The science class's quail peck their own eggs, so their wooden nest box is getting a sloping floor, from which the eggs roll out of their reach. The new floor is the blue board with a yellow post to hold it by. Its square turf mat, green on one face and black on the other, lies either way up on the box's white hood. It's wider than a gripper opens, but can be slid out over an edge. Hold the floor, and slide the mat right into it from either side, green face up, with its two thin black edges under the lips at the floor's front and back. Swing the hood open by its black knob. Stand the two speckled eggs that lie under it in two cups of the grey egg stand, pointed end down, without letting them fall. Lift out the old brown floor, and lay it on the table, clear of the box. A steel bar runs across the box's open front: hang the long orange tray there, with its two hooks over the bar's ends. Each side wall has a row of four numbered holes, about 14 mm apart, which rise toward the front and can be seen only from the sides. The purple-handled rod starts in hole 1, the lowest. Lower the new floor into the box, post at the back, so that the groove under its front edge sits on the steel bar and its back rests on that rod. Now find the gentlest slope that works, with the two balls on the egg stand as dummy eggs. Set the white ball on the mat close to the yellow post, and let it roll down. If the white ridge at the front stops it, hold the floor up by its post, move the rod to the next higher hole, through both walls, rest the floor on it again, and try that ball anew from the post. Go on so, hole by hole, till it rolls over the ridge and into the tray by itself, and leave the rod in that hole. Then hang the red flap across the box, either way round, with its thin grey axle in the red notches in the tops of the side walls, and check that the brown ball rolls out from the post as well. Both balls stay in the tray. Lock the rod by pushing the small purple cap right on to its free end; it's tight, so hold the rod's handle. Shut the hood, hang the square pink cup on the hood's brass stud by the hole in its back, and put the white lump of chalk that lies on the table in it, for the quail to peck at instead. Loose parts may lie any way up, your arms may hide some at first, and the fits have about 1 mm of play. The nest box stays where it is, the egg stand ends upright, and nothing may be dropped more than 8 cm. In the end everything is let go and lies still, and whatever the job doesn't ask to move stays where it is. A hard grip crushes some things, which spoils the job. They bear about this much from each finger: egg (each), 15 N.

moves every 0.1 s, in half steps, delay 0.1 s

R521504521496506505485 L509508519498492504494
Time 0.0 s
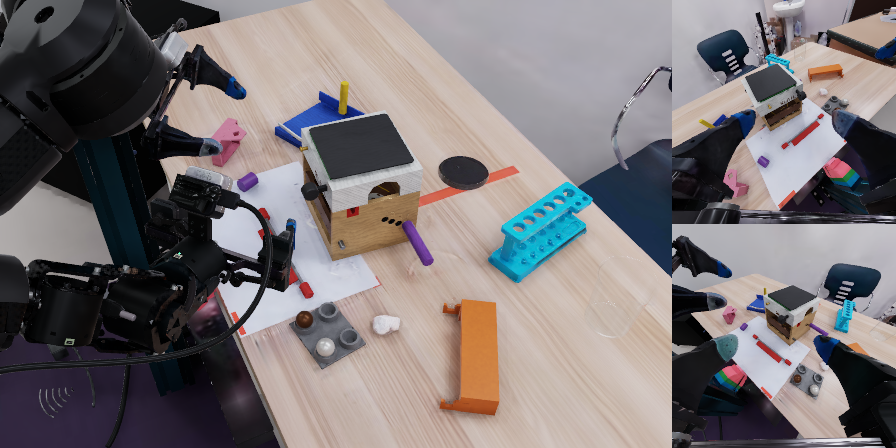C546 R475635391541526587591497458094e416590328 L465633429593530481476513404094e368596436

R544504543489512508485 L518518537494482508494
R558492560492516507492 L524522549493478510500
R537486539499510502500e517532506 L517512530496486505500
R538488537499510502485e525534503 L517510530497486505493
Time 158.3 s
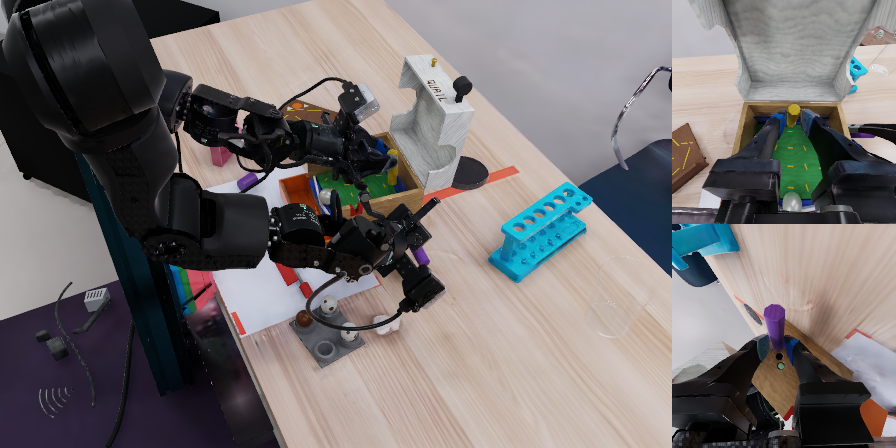C546 R525677417540564566431568476023e455622375 L519659442586543526529500404023e424624439

hold
L498504499
L497504501
hold
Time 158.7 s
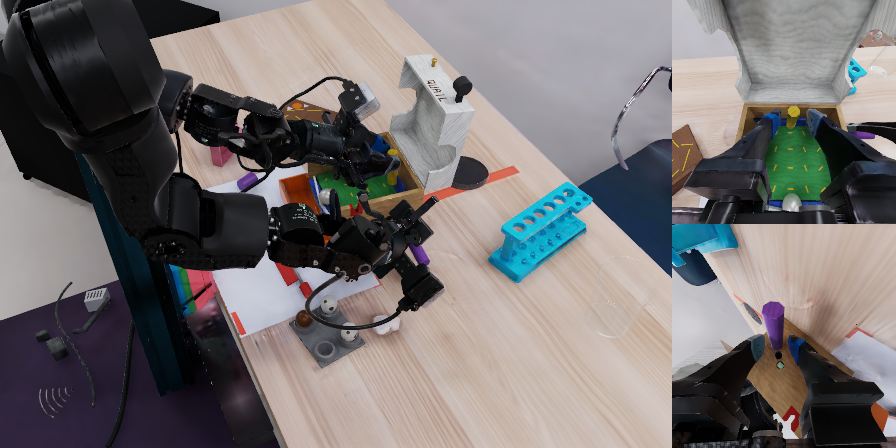C546 R525677417540563566431568476029e455622375 L520659442587542526529500404031e424624439

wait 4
L471494491499502506500
L444488483499504511500
L451490482499504506500
L447510482495506515500
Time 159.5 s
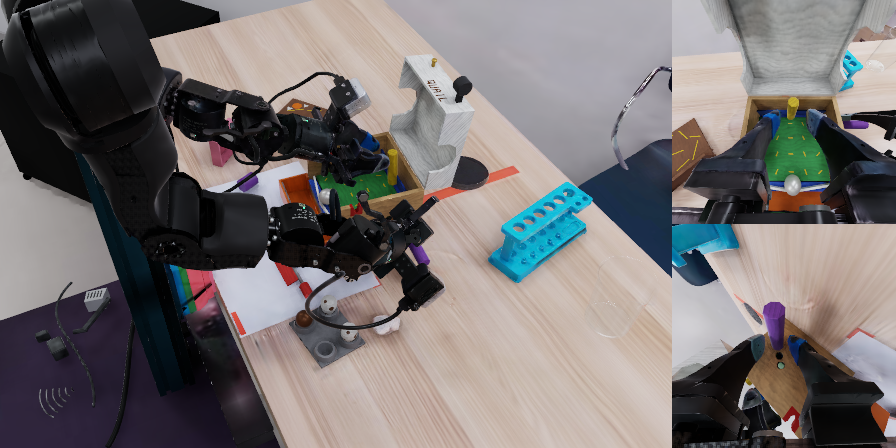C546 R525677417540563566431569476029e455622375 L515657440585546525528500404031e420624441

L439518480494508528500
L432516479493510530500e457498502
L440514483494510526500e459498494
L457512489494506517500
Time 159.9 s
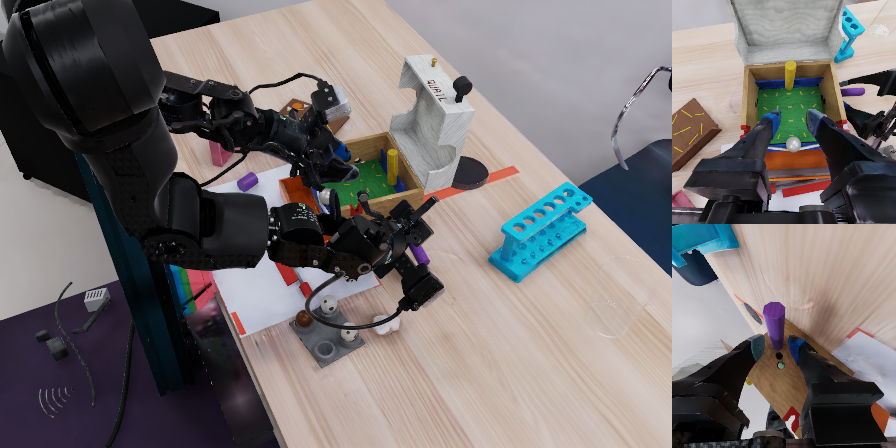C546 R525677417540563566431569476029e455622375 L503660437577562518522501403031e413624442

L466508488496506514506
L467508491496506514506
L469506490497506512500
L474506490497504512500e483498490
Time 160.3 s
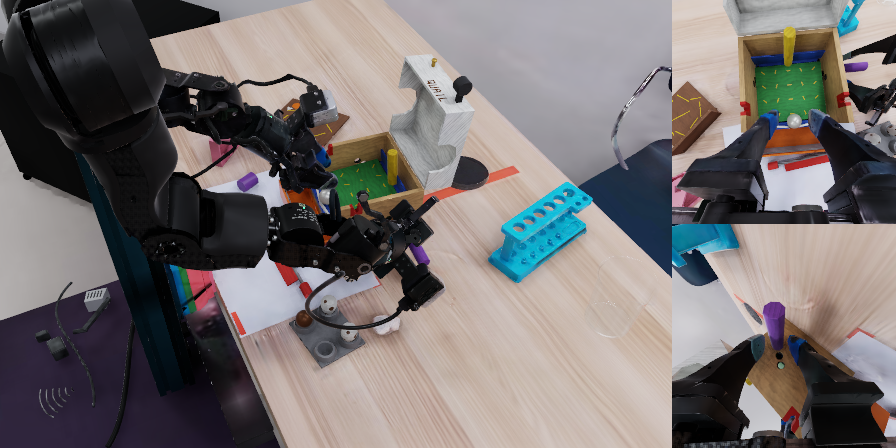C546 R525677417540563566431569476029e455622375 L496662435570570514519500402036e409624443

L478504490498504510500e485500484
L486508491497502507500
L493510492497502505500
L495512496497502505500
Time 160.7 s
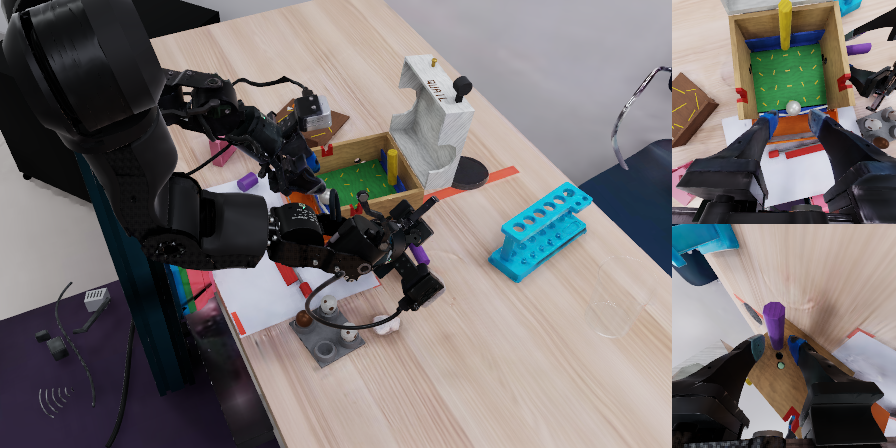C546 R525677417540563566431569476029e455622375 L493664434565575511516500401036e407623441

L493516497499502506500
L495512497499502506500
L497506496
hold
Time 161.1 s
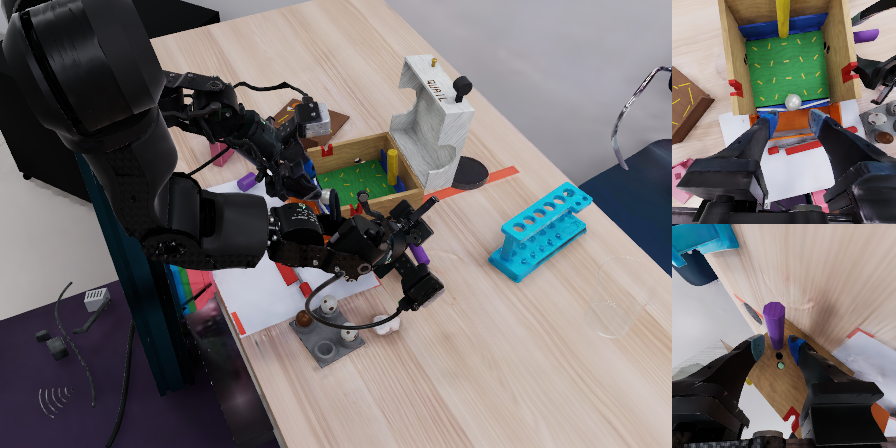C546 R525677417540563566431569476029e455622375 L491666433562578509515500401036e407623441

hold
hold
L506508501
L511514501
L511514501
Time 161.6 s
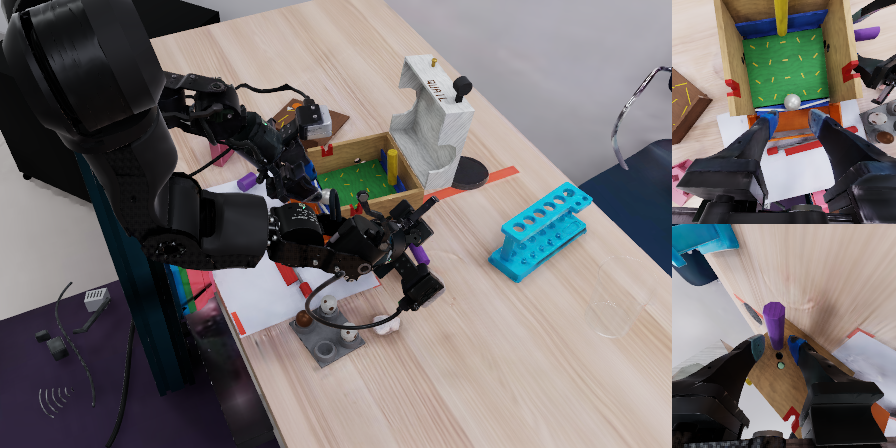C546 R525677417540563566431569476029e455622375 L492668433562578509515500401036e408624441

L513512501
L510508502
L510508502
L510508502
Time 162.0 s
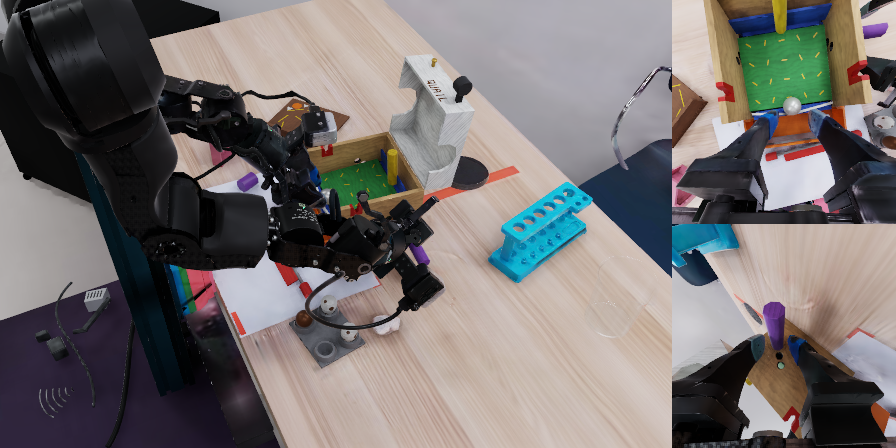C546 R525677417540563566431569476029e455622375 L493670433562578509514500401036e410624441

L508508502
L505504503499500497477
L504500502499500497477
L501500503501500498487
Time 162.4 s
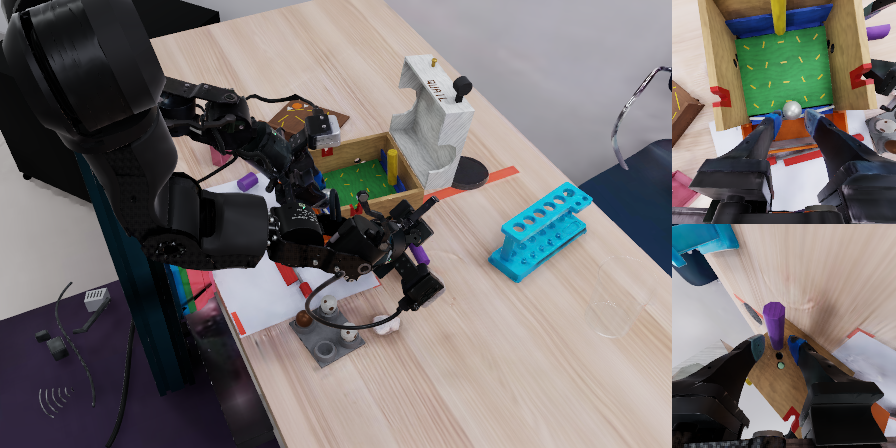C546 R525677417540563566431569476029e455622375 L495671433562578509514499401025e411624440

L499500502500500500491
L499500502500500500491
L500500500500500500491
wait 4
L515484505499496502490
L528470511498494504490
L555470519496490503490
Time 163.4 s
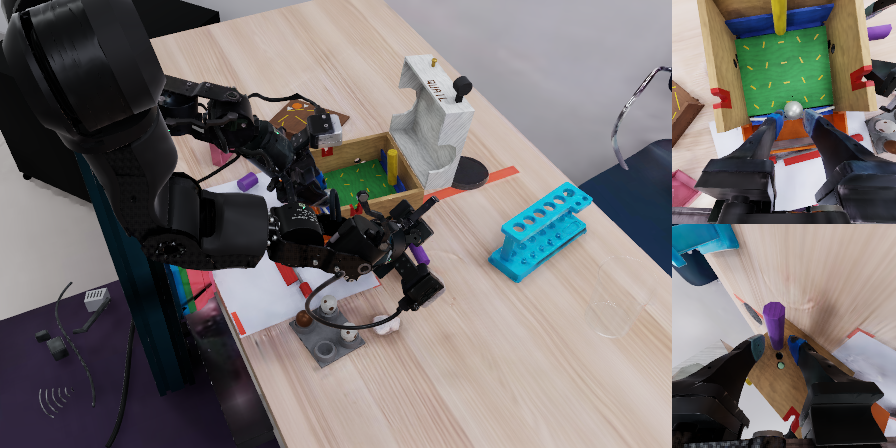C546 R525677417540563566431569476029e455622375 L495671433560579508515499401023e413624440

L573476523496488503490
L568484521496488503490
L559486516497490501490
L547490513496492503490e553490514
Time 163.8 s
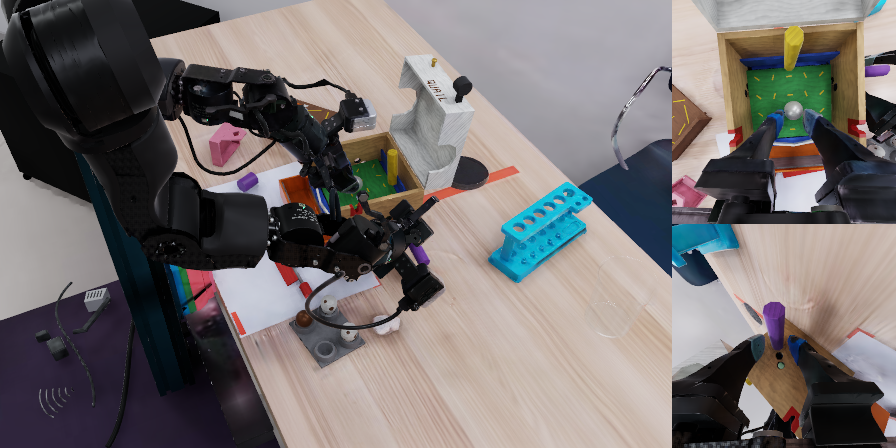C546 R525677417540563566431569476029e455622375 L506668437557581511522498403023e423624440

L539494511498494504490e547488518
L535492514502496501490
L525494512
L518494504500498500490
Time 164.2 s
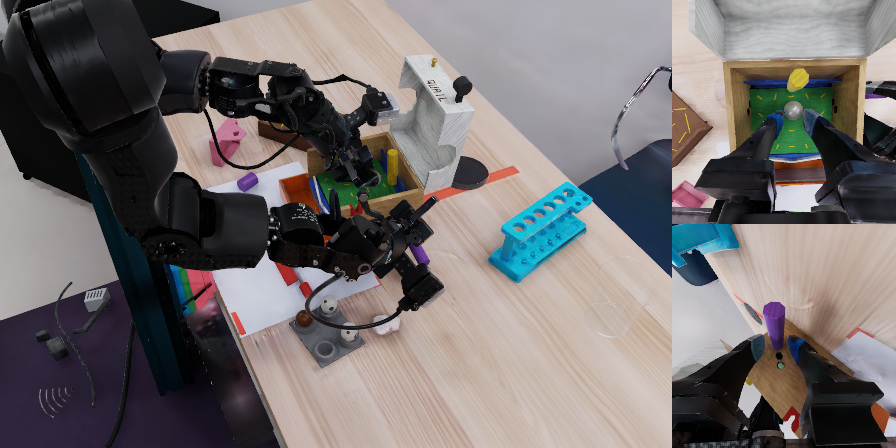C546 R525677417540563566431569476029e455622375 L512668439554583512526497404023e431622442

L512502503
L508508502
L506514501
L504512500e508496511
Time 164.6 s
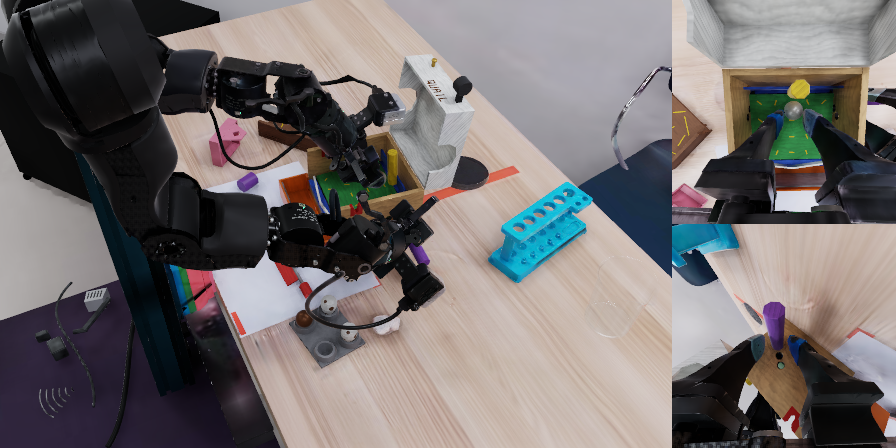C546 R525677417540563566431569476029e455622375 L514669440554583513527497404023e433621442

L503506499e507496512
L504500506
L502500505502498501515
L503500504500498500515
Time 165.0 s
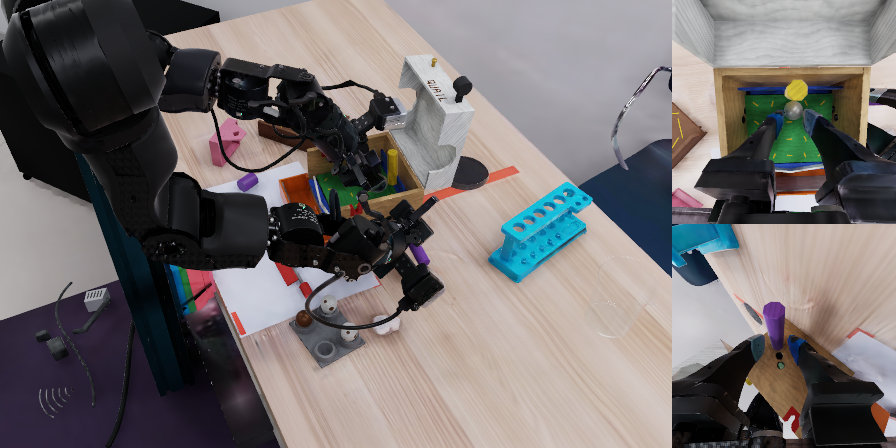C546 R525677417540563566431569476029e455622375 L514670439554583512527496404024e434621443

L501498503500500500511
hold
hold
hold
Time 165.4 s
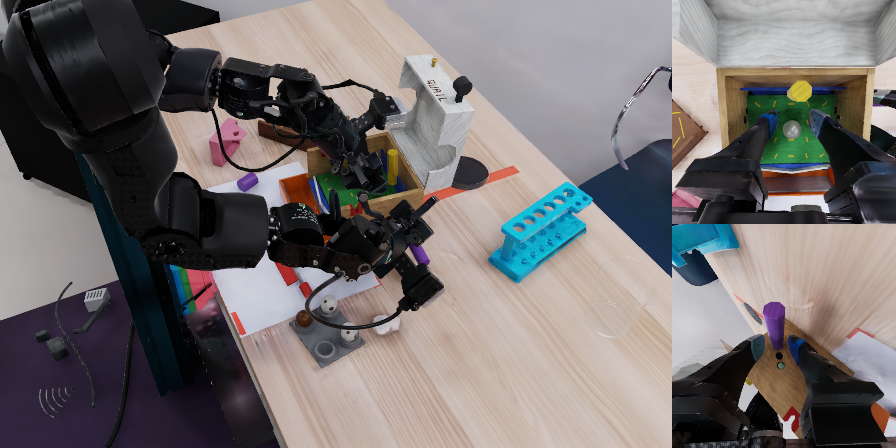C546 R525677417540563566431569476029e455622375 L514670440554583512528496404037e434621443

hold
hold
hold
hold
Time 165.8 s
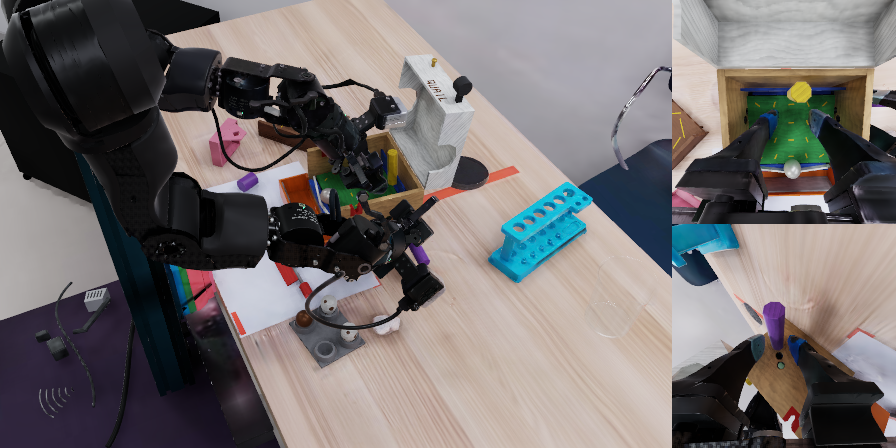C546 R525677417540563566431569476029e455622375 L514670440554583512528496404037e434621443

hold
hold
hold
hold
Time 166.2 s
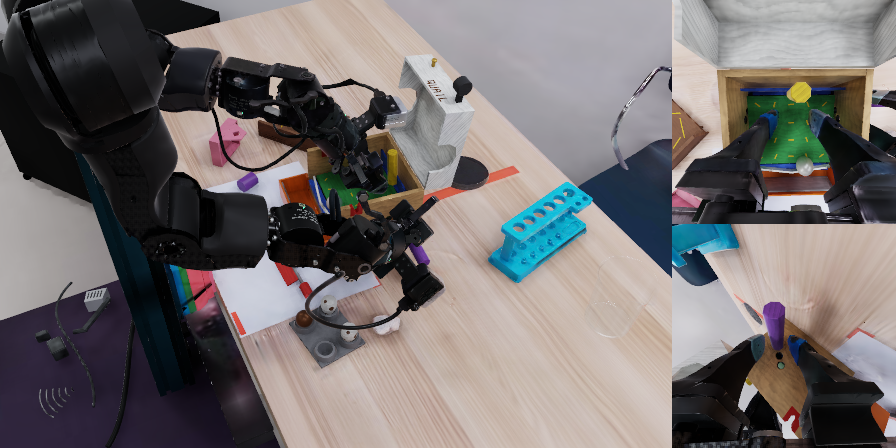C546 R525677417540563566431569476029e455622375 L514670440554583512528496404037e434621443

hold
hold
hold
hold
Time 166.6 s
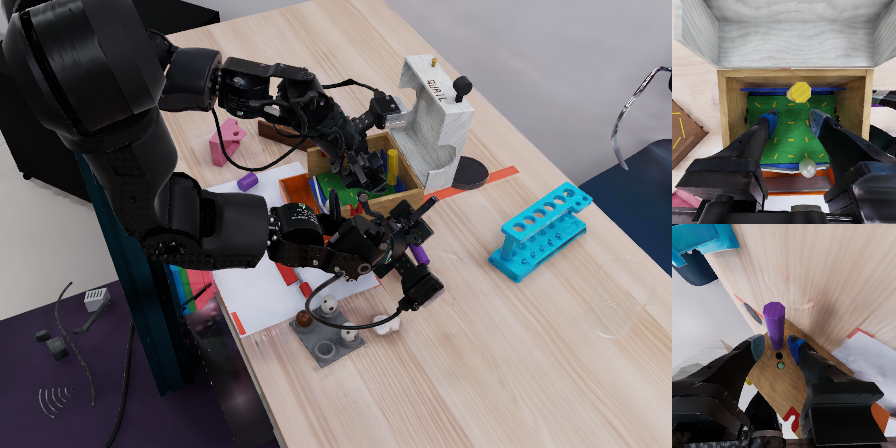C546 R525677417540563566431569476029e455622375 L514670440554583512528496404037e434621443

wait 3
L488476497501498498500
L477450493503498495500
L491446496507498481500
L504462502510498474500
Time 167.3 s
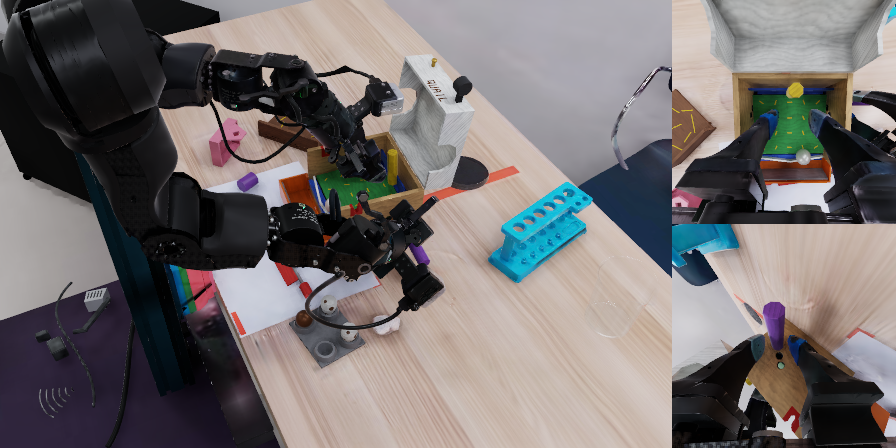C546 R525677417540563566431569476029e455622375 L513662440558581514528496404037e432622444

L511470505514496471500
L515470505514496469500
L507486499508498484500
L497502496e490504484
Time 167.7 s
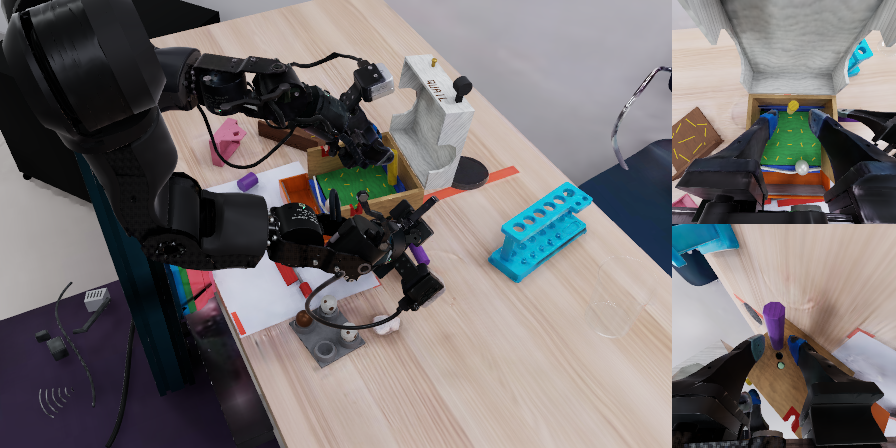C546 R525677417540563566431569476029e455622375 L516655441572566522530499405037e428623443

L496504498e493504486
L495506496
L495504496
L497502496
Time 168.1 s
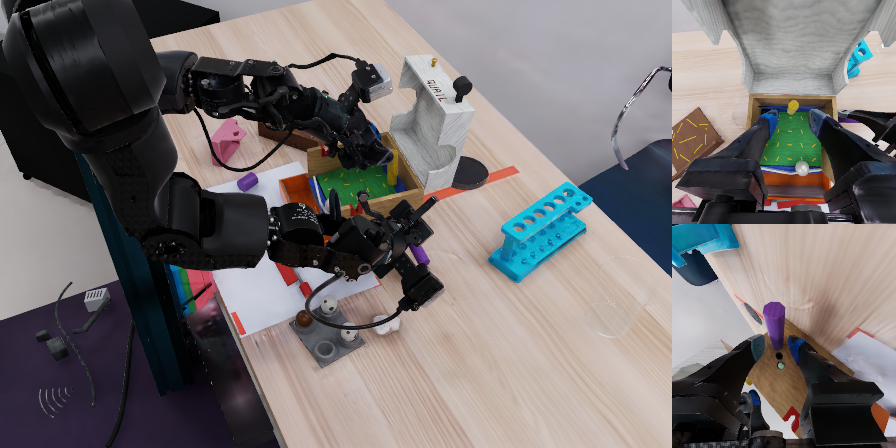C546 R525677417540563566431569476029e455622375 L516655441572565523530500405037e427623442

hold
hold
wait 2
R501502498 L505508503
R504502497 L511512505
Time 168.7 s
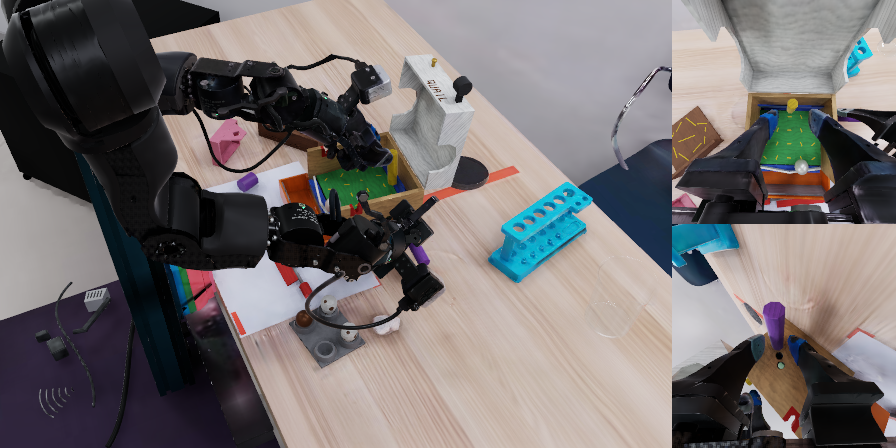C546 R525677417540563566431569476029e455622375 L516655441572565523530500405037e427623442

R504500495501500503500 L513516506
R504500495 L509508504
R505498498 L509506504
L512508503
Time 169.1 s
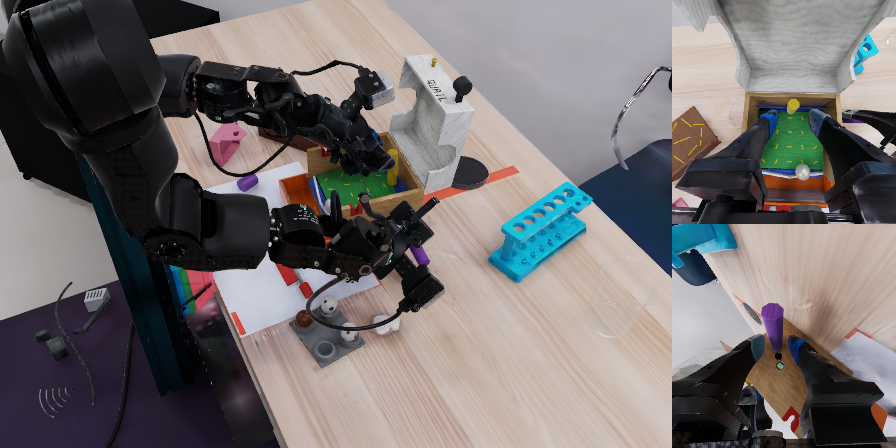C546 R525678417539563567431568476029e455622375 L517658441572566523530500405037e428623441

L513510506
L514508507
R503498499500502500471 L511504505501500498462
R503500499500500500471 L505500503501500498462
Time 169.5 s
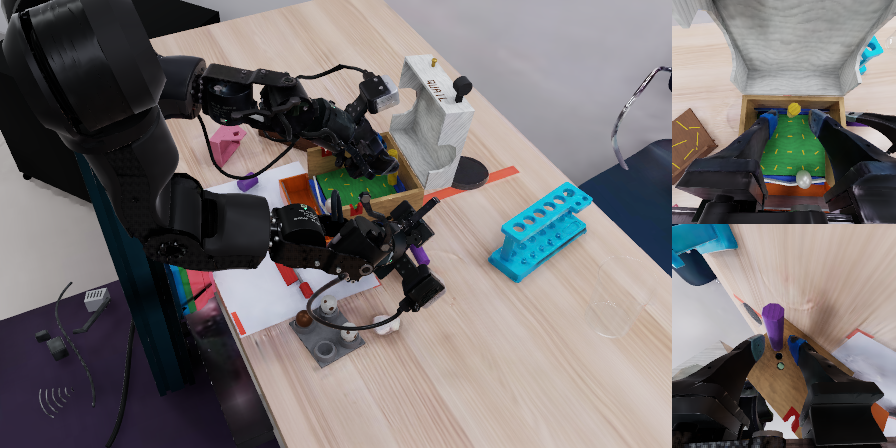C546 R525677417539563567431568476022e456622375 L519660442572566523530500405030e429623440

R501500498500500500484 L504498502501500498477
R501500498498500499484 L504500502500500500487
R501500498498500499484 L502500501500500500487
L502500501500500500487
